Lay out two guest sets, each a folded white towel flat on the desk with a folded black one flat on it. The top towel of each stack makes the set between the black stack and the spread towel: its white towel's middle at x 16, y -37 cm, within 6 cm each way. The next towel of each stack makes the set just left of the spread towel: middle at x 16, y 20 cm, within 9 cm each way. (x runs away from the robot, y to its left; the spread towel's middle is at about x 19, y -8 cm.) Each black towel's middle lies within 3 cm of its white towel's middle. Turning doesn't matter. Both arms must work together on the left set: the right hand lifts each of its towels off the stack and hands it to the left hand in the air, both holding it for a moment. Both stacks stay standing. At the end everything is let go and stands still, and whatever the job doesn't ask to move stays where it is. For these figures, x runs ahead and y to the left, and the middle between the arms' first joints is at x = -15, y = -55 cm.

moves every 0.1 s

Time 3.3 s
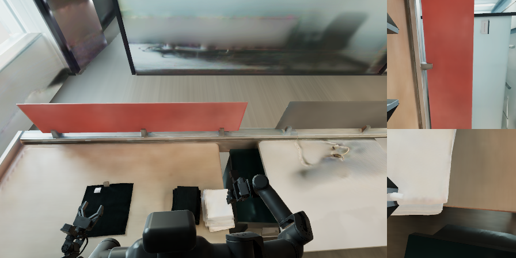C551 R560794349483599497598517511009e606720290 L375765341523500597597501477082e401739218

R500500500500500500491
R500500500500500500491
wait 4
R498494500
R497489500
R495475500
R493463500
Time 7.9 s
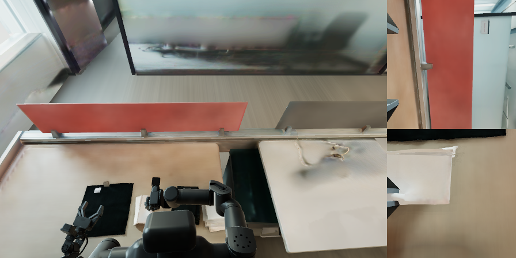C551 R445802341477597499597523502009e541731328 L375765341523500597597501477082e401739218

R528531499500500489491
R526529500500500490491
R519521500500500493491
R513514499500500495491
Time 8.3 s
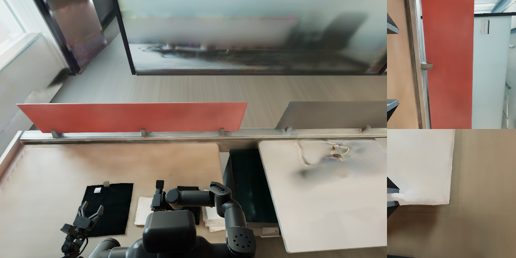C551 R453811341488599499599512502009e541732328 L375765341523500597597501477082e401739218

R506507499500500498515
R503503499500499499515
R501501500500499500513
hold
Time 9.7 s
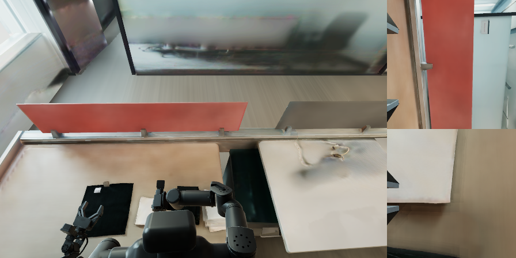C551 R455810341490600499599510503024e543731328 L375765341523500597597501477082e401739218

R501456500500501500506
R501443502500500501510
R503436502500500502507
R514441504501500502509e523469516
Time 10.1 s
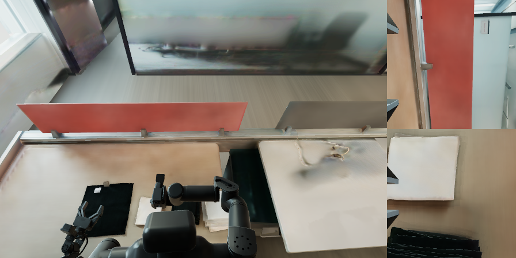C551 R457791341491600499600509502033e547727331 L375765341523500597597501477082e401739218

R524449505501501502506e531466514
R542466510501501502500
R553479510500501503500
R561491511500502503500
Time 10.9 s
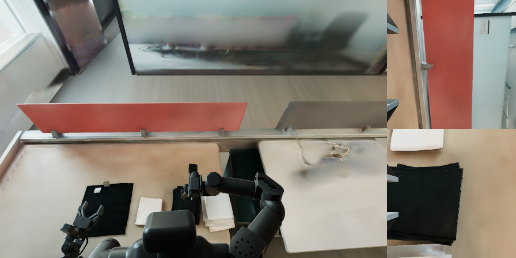C551 R501776350483599500599517499039e589707323 L375765341523500597597501477082e401739218

R550504506
R535504504
R522503503
R509501500
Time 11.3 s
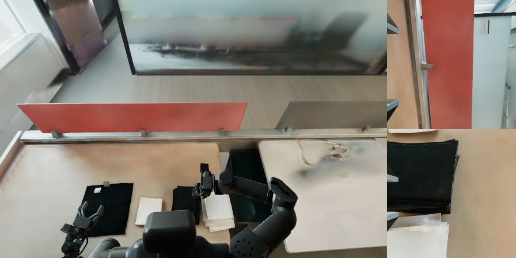C551 R513777351483599500599517498039e598704316 L375765341523500597597501477082e401739218

R503501500
hold
hold
R497507500
R495514500500501500500
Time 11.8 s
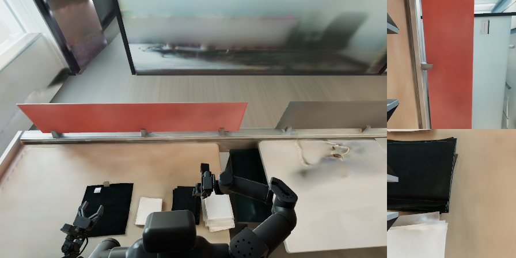C551 R513779352483599501599517498039e597705316 L375765341523500597597501477082e401739218

R494522498
R493527498
R494523497499501500500
R496518498
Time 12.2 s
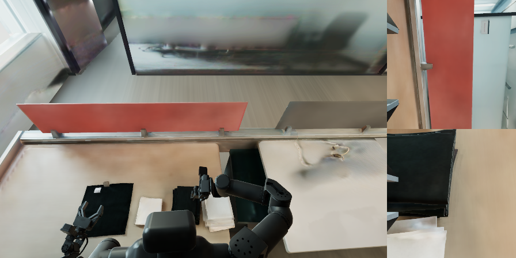C551 R511788352483599501598517497039e595708317 L375765341523500597597501477082e401739218

R498509499499500500461
R499503499499500500461
R499500499500500500473
R499500499500500500490
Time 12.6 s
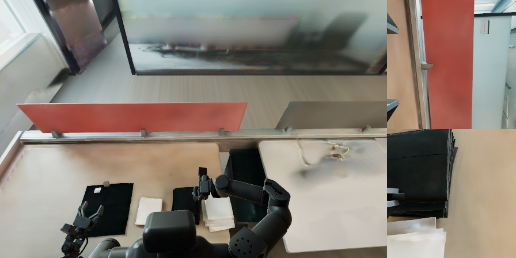C551 R511789352483599500598517497009e594709318 L375765341523500597597501477082e401739218

R499500499500500500491
R499501499500500500491
R499500499500500500491
hold
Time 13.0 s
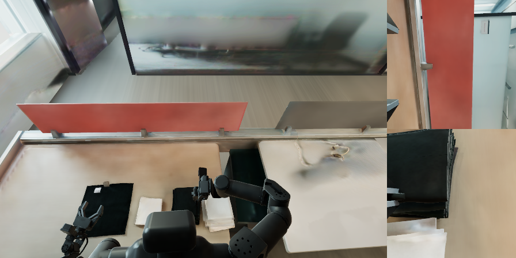C551 R511789351483599500598517497009e594709318 L375765341523500597597501477082e401739218

hold
hold
hold
R499494500
R497489500
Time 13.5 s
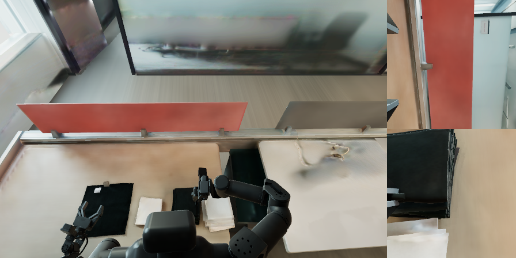C551 R510788351483599500599517497009e594709318 L375765341523500597597501477082e401739218

R493473502
R491461503
R482448504501500503491
R474441502501499505491
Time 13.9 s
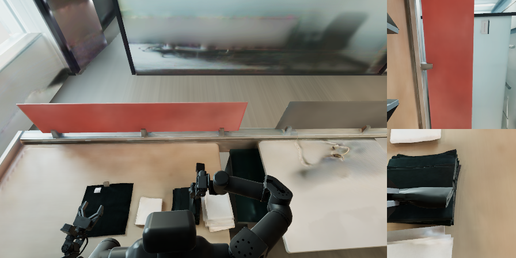C551 R505772350481598499598518496009e593705320 L375765341523500597597501477082e401739218

R459445499502497510491
R449453496503497514491
R441471493502497516491
R435483492501497516491
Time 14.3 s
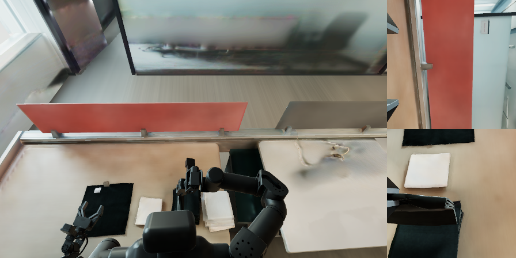C551 R483756348463593500593537500009e587705326 L375765341523500597597501477082e401739218

R433500491500497513491
R433510493500498511491e457535515
R435520493499499509491e453539511
R435523493498500508491
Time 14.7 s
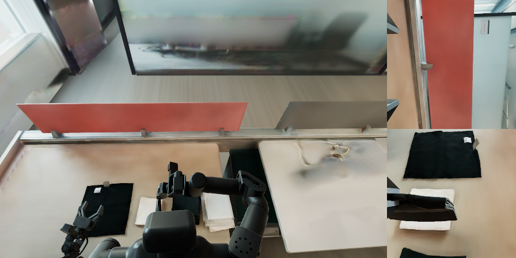C551 R456761345449586499586551502009e570716331 L375765341523500597597501477082e401739218

R437525494499500507491
R437527494500500506491
R444525494499500505491
R449522494499500505491e456520495
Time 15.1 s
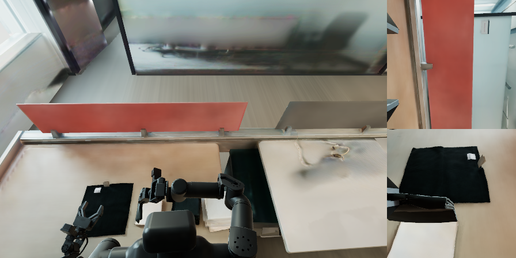C551 R431770342441581498581559502009e551724333 L375765341523500597597501477082e401739218

R465520498e467515494
R476517497
R498519501500500495491
R513521499500500490491
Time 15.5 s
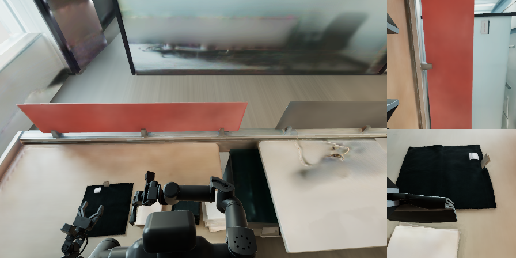C551 R425778341444583498583556502009e542727331 L375765341523500597597501477082e401739218

R527529501500500485491
R533534501500500482491
R535538501500500481491
R533538501500500482491
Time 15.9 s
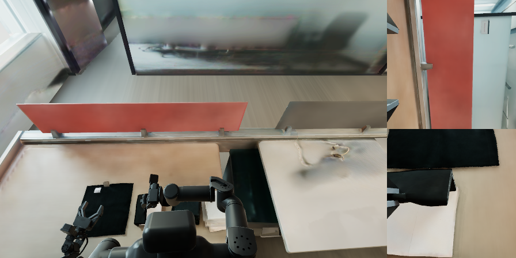C551 R437790341463593499593537502009e542727332 L375765341523500597597501477082e401739218

R531535501500500485491e498506496
R529532500500500487491e501508495
R528531499499500489491
R527529500500500490491
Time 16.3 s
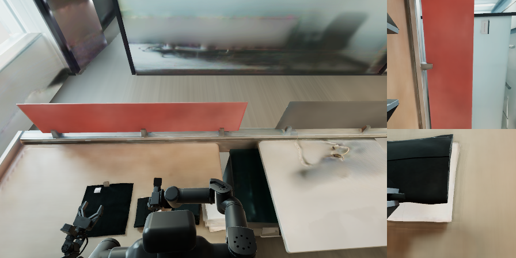C551 R450805341484599499599516503009e542729330 L375765341523500597597501477082e401739218

R521521502500500492491
R514514501500500495491
R506506501500500498515
R503502500500500499515
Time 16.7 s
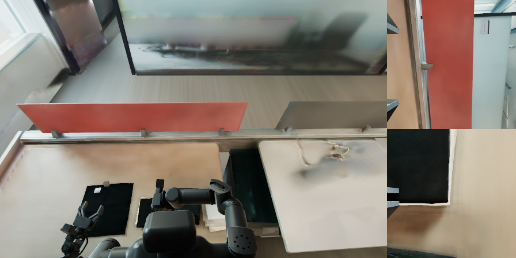C551 R454809342490599499599510503015e542730330 L375765341523500597597501477082e401739218

R502501500500500500513
hold
hold
hold
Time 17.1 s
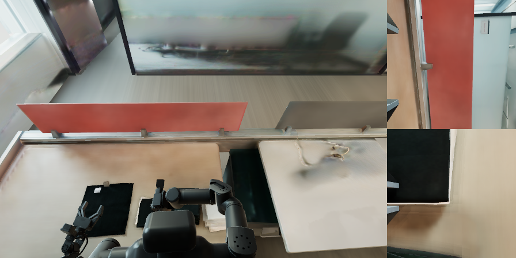C551 R455809342490599499599510503023e542730330 L375765341523500597597501477082e401739218

hold
hold
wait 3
R501493500
R502486500
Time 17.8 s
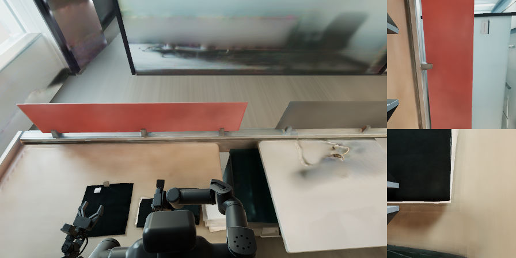C551 R455808341490599499599510503023e543729330 L375765341523500597597501477082e401739218

R505467502500501500506
R508452502500501500506
R510440503501500501510
R512434503501500501507
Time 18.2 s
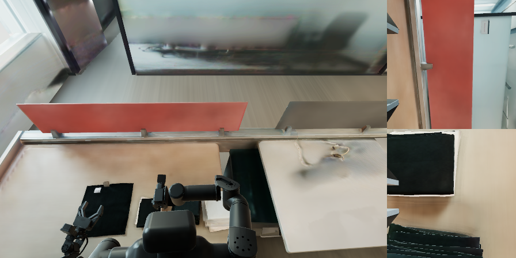C551 R460789341491600499600509503032e551723333 L375765341523500597597501477082e401739218

R522439504501500501509e529464513
R533446504501499502506e538460510
R551465507502498501500
R560480506501498502500
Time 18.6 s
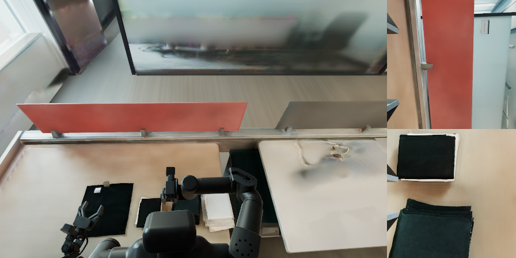C551 R476772342489599499599511505039e567711334 L375765341523500597597501477082e401739218

R565492504500499502500
R565496504500498502500e559475473
R566498504e554474468
R569498506501499500500
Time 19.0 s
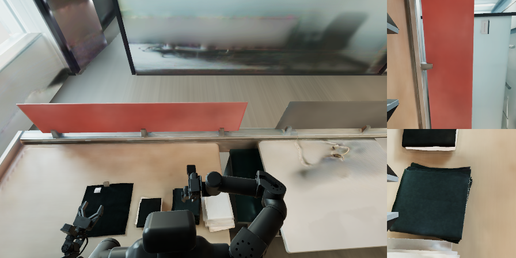C551 R502770344486599498599514509039e591703323 L375765341523500597597501477082e401739218

R568499504500498501500
R568499504500498502500
R568504506
R567507507501500501500
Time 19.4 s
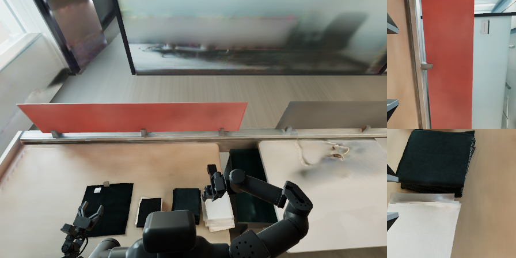C551 R526771346484599497598517512039e605697308 L375765341523500597597501477082e401739218

R565514506
R564519506
R557523504
R550523503
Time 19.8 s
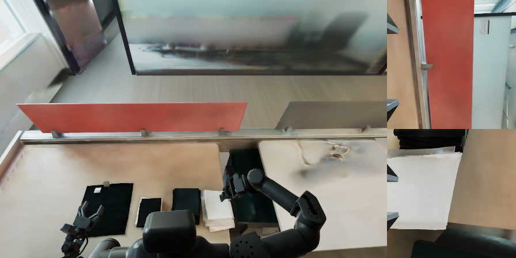C551 R554780348483598498598517513039e612694297 L375765341523500597597501477082e401739218

R534517502
R522510502
R509504502
R504501502
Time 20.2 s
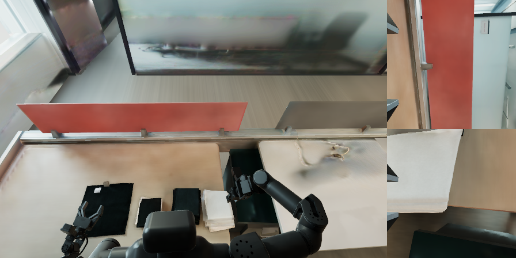C551 R561784349483599498598517512039e613694295 L375765341523500597597501477082e401739218

hold
hold
R500499502
R500499502
hold
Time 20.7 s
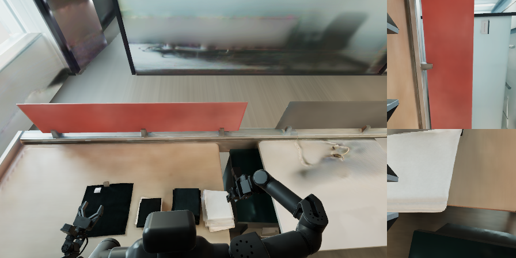C551 R562784349483599498598517512039e613694295 L375765341523500597597501477082e401739218

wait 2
R498508500
R497516499
R496526497
R496532496
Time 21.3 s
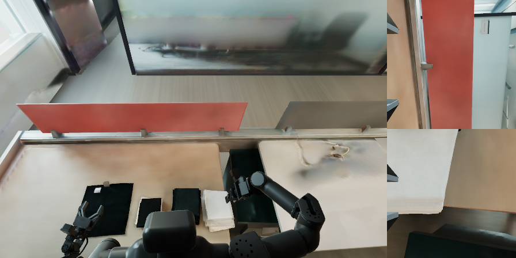C551 R561789350483599499598517512039e612696296 L375765341523500597597501477082e401739218

R496528496
R497521496
R498511498499500500461
R499504498499499500461
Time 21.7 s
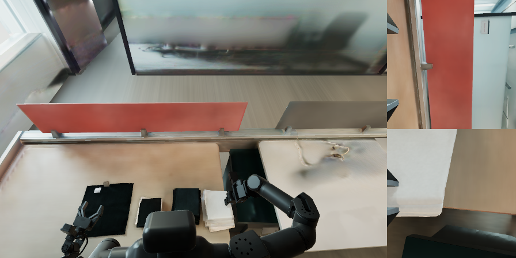C551 R559798349483599498598517512018e610699298 L375765341523500597597501477082e401739218

R500501499500500500473
R501501500500500500491
R501500499500500500491
R501500499500500500491
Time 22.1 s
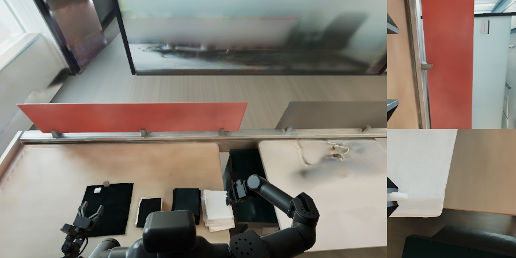C551 R559798349483598498598517512009e610699298 L375765341523500597597501477082e401739218

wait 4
R498494500
R497488500
R494473500
R491460501
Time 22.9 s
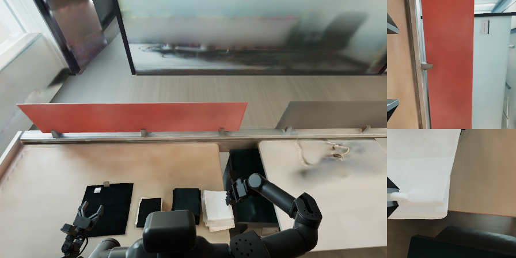C551 R558793347483598497598517512009e611697297 L375765341523500597597501477082e401739218

R485446504501501501491 Le493495499
R481437505 Le492495499
R474435510502503504491 L500502499
R469438513502505506491
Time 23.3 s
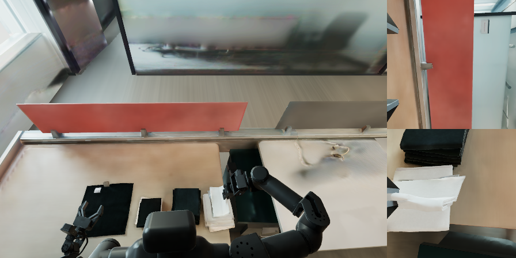C551 R549767349479598497597521508009e612692296 L375765341523500597597501477082e399737218

R463442516502507507491
R458446518501508507491
R450455518501508506491
R443462518501507506491
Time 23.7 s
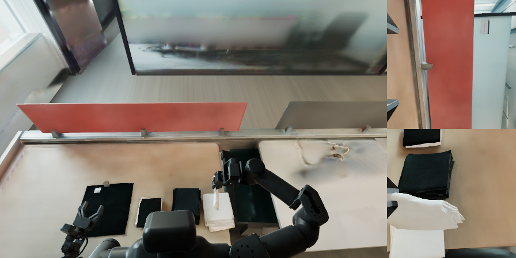C551 R530747355470595500595530495009e609690303 L375765341523500597597501477082e400737218

R437474514501506504491e480506536 L506501499
R434482513501507502491e474510542 L512501497
R429493508500505501491 L528501493
R430499508500505500491 L539502491e511492485
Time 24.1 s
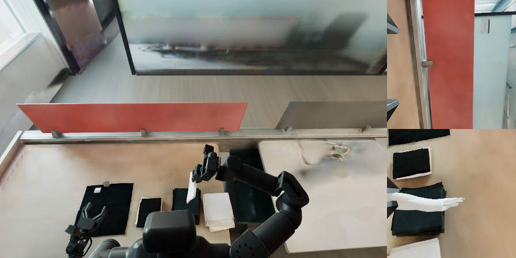C551 R503741361468595505593532484009e597692319 L382766339522500597597501478082e403736215

R430503507500504499491 L552503488e513489482
R431505506500503499491 L559504486
R431507505500503499491e441519537 L563503486
R431508504499503499491e437522531 L562502489
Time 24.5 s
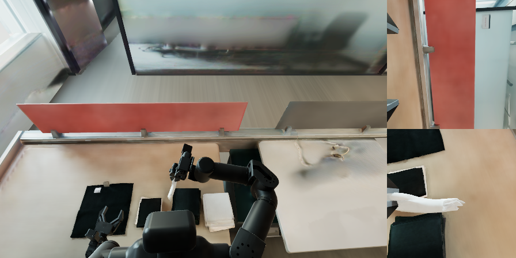C551 R479743363471595508593530479009e578696334 L402768335523501597597502477082e410734209

R430510500 L562501492e507492491
R432511501 L562501494e500493494
R443512500 L558502496
R452511499 L550500498
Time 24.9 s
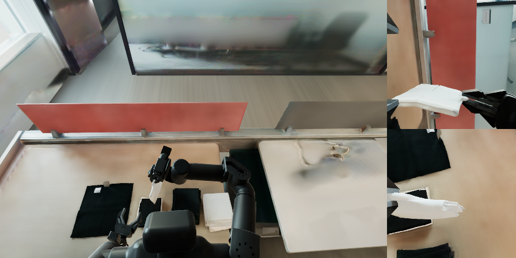C551 R450748363470595506593531478009e552701341 L428770333523501597597502477082e414732207

R468507500 L533499501e495501502
R479505500 L521497502e482500506
R491502501 L512497501
R496500500 L505497500
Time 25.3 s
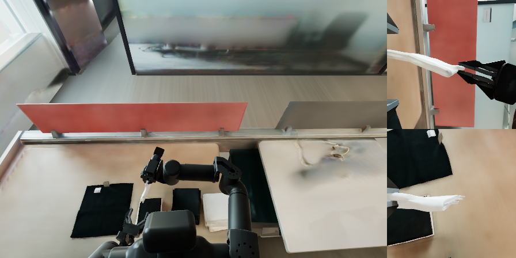C551 R443750362470595506593530478009e544701342 L435770334523501597597501477082e412732207

L501498501
L501498501
L501498501
L500498501
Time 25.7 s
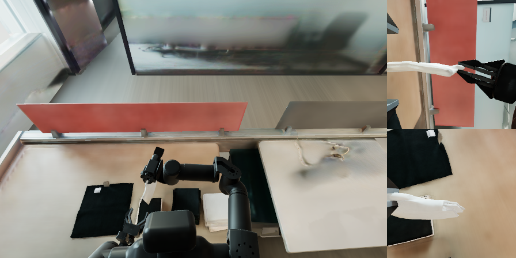C551 R443750362470595506593530478009e544701342 L436770334523500597597501477082e412732208

L500498501
hold
hold
hold
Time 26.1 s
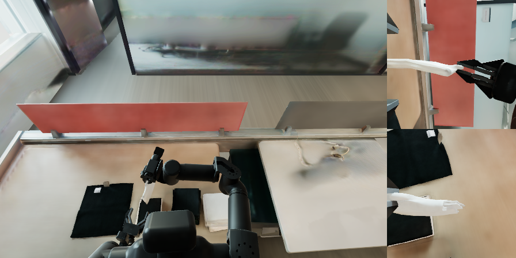C551 R443750362470595506593530478009e544701342 L436769334523500597597501477082e412733208

L501500508
L503500515
L506499529500500500491e485516521
L507499539500500500491e483522529
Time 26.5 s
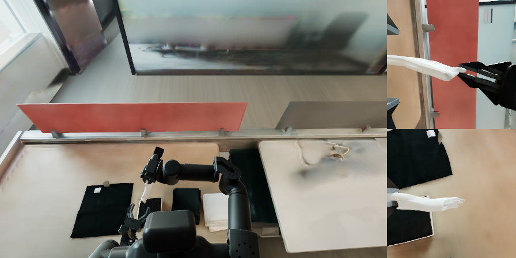C551 R443750362470595506593530478009e543701342 L436770342522501598598501478077e409737212

L509496533501502500476
L507497522501501499481
L504499510500500499460
L501501503500500500460e496502504
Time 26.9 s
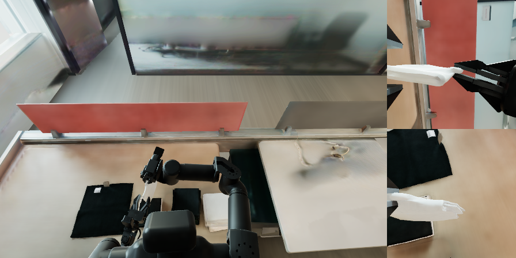C551 R443750362470595506593531478009e543701342 L438769350523500597597501477039e407742219

L500502500499500500460e495499502
L501502500499500500471
L501501500500500499484
L499501500500500500489
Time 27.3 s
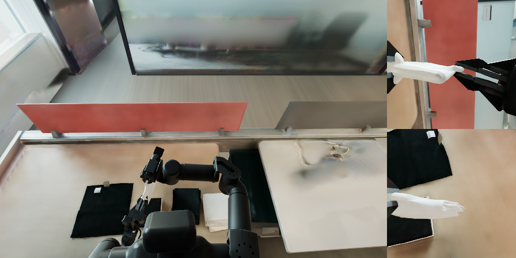C551 R442749362470595506593531478009e543701342 L439769350524500597597501476012e406742219

L499501500500500500489
L499501500500500500489
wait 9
R501501500500500500527
R501501500500500500527
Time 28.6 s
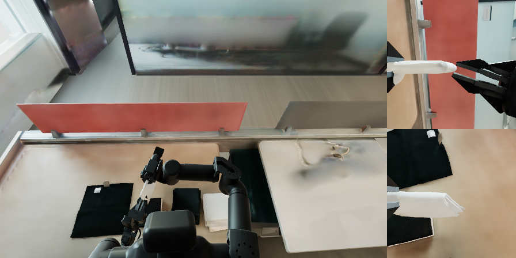C551 R443750362470595506593531478021e544701342 L438769350523500597597500477010e406742219

R500500500500501500522 L501500500500500500491
R499500499500500500506 L502498500500500500491
L502498500500500500491
L502497500
